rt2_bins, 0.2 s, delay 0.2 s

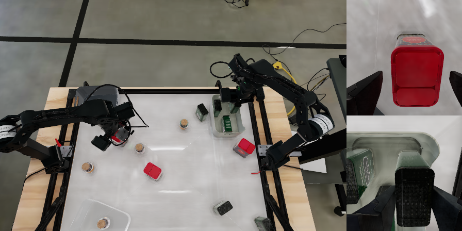R 256 -321 110, 0 -1 -100, 3 -100 1, 32. L 116 216 82, 0 1 -100, -85 53 1, 68. Camera -162 -17 931, 40 -2 -92, -1 -100 2

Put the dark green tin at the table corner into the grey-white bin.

0 128 128 121 128 128 128 191 128 128 124 128 128 128 36
